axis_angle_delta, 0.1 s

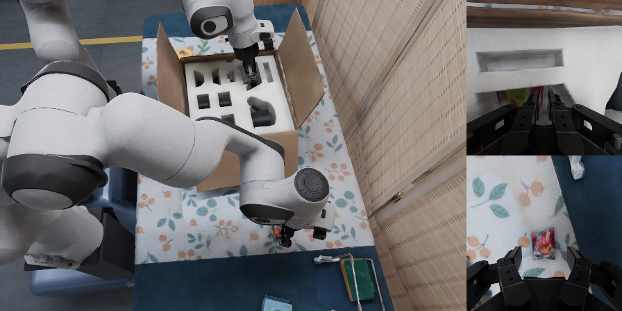R 607 -289 78, 0 0 -100, -34 -94 0, 58. L 562 177 147, 20 -22 -95, -2 -98 22, 11. Camera 440 -503 971, 4 45 -89, 100 -8 0

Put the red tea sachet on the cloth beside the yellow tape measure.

right position: 0.0 0.0 0.0
left position: 0.3 0.1 -0.8; rotation: -0.32 -0.25 -0.92 0.2; gripper: 1.1
